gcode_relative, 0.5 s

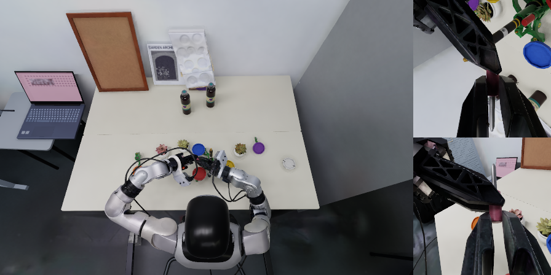R 284 51 229, 40 92 -2, 86 -38 -35, 10. L 291 67 239, 48 -65 -59, 1 68 -73, 10. Camera -9 14 1030, 44 1 -90, 3 -100 1

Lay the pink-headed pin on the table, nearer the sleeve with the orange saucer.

T1 G91 G1 X-5.2 Y-3.3 Z-8.1 A0.0 B0.5 C0.0 S25.1
T2 G91 G1 X-1.2 Y0.9 Z-1.2 A0.1 B0.2 C-0.1 S0.0
